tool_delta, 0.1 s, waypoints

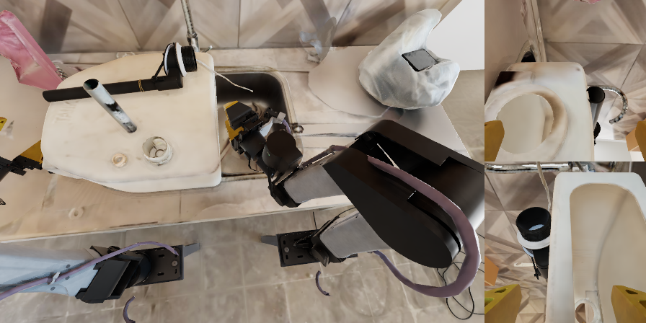R -9 425 285, -61 4 79, 2 100 -4, 63. L -507 442 226, 32 5 95, -1 -100 5, 94. Camera 555, 5 93 35, 100 -6 0

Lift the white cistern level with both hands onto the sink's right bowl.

R492498511500501499499 L491499521499491509486
